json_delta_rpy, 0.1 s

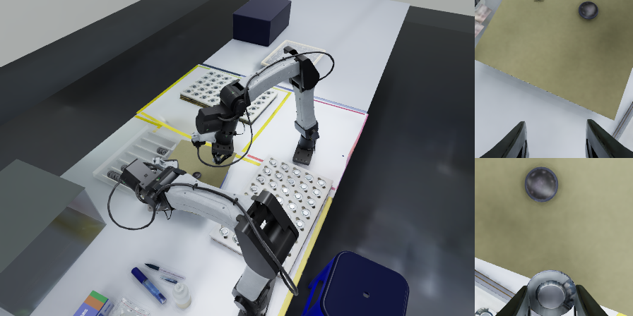R 261 -36 142, 22 11 -97, 42 -91 -1, 31. L 304 189 187, 27 -54 -80, -89 -45 1, 42. Camera -51 599 888, 24 -64 -73, -93 -35 0

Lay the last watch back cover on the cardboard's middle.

{"right": {"position": {"x": 0.9, "y": 5.4, "z": -14.0}, "rotation": {"roll": -0.2, "pitch": 0.2, "yaw": 0.1}, "grip": 0.25}}
